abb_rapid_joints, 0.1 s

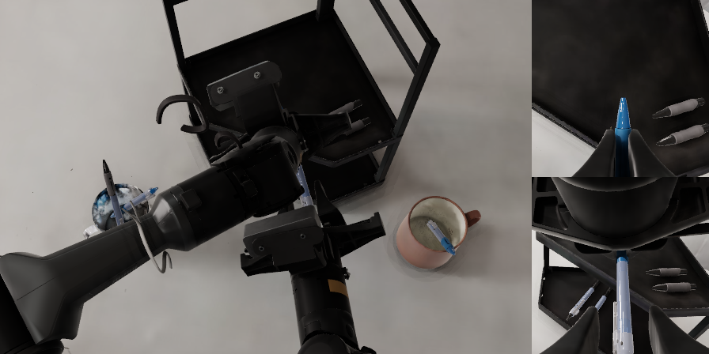R joints 70 84 -42 83 -51 -74, 292 -42 220, 92 20 -34, 31 -90 31, 36. L joints -52 107 -97 30 58 -86, 375 -13 225, 60 -7 -79, 31 -90 32, 11. Camera 3 -32 980, 38 5 -92, 12 -99 0
T_ROB_R: MoveAbsJ [70.4,83.8,-41.6,83.3,-51.1,-73.9], vmax, fine, tool0;
T_ROB_R: g_MoveTo 35.5;
T_ROB_L: MoveAbsJ [-52.3,106.9,-96.7,29.8,57.7,-86.3], vmax, fine, tool0;
T_ROB_L: g_MoveTo 11.2;

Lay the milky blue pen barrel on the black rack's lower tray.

T_ROB_R: MoveAbsJ [70.2,85.5,-37.5,74.6,-53.7,-64.4], vmax, fine, tool0;
T_ROB_R: g_MoveTo 35.9;
T_ROB_L: g_MoveTo 0.0;
